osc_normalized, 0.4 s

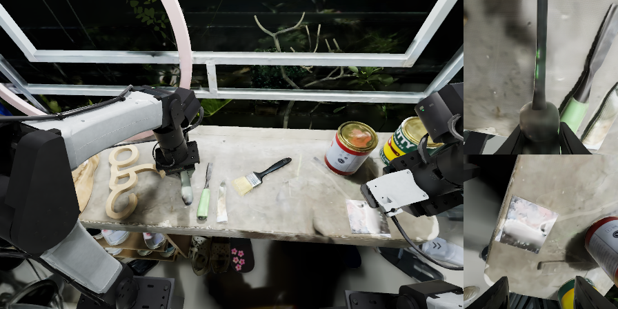R 197 -260 194, 16 4 -99, 90 40 17, 47. L 281 201 87, -5 -1 -100, 28 -96 0, 25. Camera -17 33 629, 56 7 -83, 6 -100 -4

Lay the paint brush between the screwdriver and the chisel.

[0.000, 0.000, 0.000, 0.000, 0.000, 0.000, 0.03, -0.002, 0.232, -0.073, -0.007, -0.021, -0.203, 1.00]
